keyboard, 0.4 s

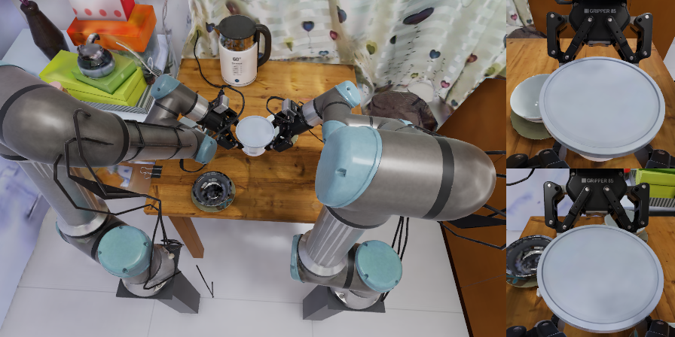R 53 844 615, -69 72 4, 5 -1 100, 75. L -30 844 619, 70 72 -3, -5 0 -100, 75. Camera 981, 1 86 51, 100 -1 0

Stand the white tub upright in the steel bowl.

R> a17 f3 s17 e1 x1 L> a16 f3 s15 e1 x1
